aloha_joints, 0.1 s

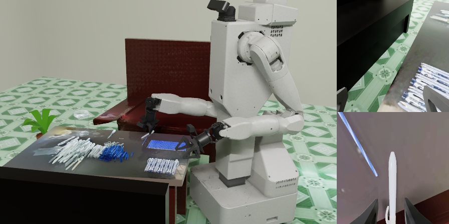R joints 5 9 -7 107 112 -41 94, 451 -264 29, 10 -20 -97, 62 -75 22, 32. L joints -32 3 3 -125 4 27 0, 437 258 131, 92 2 -40, 2 -100 -1, 89. Camera 987 1650 880, -31 -89 -34, -94 33 0
[-0.553, 0.058, 0.060, -2.177, 0.071, 0.465, 0.006, 0.99, 0.082, 0.151, -0.124, 1.861, 1.953, -0.711, 1.648, 0.36]

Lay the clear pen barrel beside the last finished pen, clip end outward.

[-0.553, 0.058, 0.060, -2.177, 0.071, 0.465, 0.006, 0.99, 0.084, 0.151, -0.130, 1.848, 1.931, -0.713, 1.631, 0.35]
